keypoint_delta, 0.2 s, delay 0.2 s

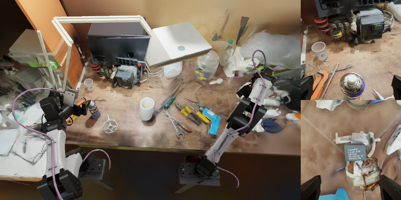R 569 823 542, 19 97 16, 62 1 -79, 65. L -357 736 485, 29 39 87, 94 1 -33, 89. Camera 986, 1 84 55, 100 -1 0

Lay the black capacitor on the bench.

R503500498504501492497499497 L482480495511501491506501503
